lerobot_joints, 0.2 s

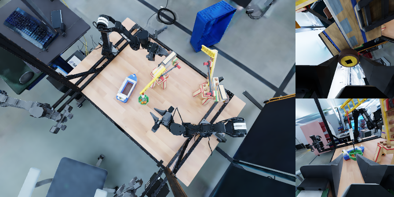R joints 43 73 23 43 41 19, -142 -126 213, 0 99 -11, 97 -2 -24, 32. L joints 35 99 40 69 27 115, 195 37 257, 12 -98 14, 51 -6 -86, 51. Camera -271 -193 1109, 18 16 -97, 65 -76 0
{"right_j1.pos": 43.5, "right_j2.pos": 73.4, "right_j3.pos": 22.8, "right_j4.pos": 43.4, "right_j5.pos": 41.2, "right_j6.pos": 18.9, "right_grip.pos": 40, "left_j1.pos": 35.0, "left_j2.pos": 98.7, "left_j3.pos": 39.6, "left_j4.pos": 69.4, "left_j5.pos": 27.1, "left_j6.pos": 114.8, "left_grip.pos": 64}

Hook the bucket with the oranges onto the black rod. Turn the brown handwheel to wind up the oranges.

{"right_j1.pos": 43.5, "right_j2.pos": 73.4, "right_j3.pos": 22.7, "right_j4.pos": 43.4, "right_j5.pos": 41.2, "right_j6.pos": 18.9, "right_grip.pos": 40, "left_j1.pos": 37.4, "left_j2.pos": 103.6, "left_j3.pos": 45.5, "left_j4.pos": 70.4, "left_j5.pos": 37.0, "left_j6.pos": 114.5, "left_grip.pos": 13}
